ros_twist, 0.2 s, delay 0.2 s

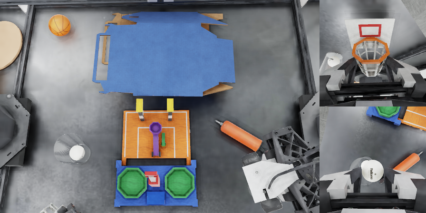R -132 -218 167, -5 18 -98, 96 29 0, 37. L -226 256 76, 33 30 -90, -67 74 0, 57. Camera -173 -7 781, 30 2 -95, 0 -100 -2

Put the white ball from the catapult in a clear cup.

right_twist: {linear: {x: -0.006, y: -0.013, z: -0.042}, angular: {x: 0.00, y: 0.00, z: -0.02}}
right_gripper: {position: 0.032}
left_twist: {linear: {x: -0.003, y: 0.001, z: -0.012}, angular: {x: 0.00, y: 0.00, z: 0.00}}
left_gripper: {position: 0.050}
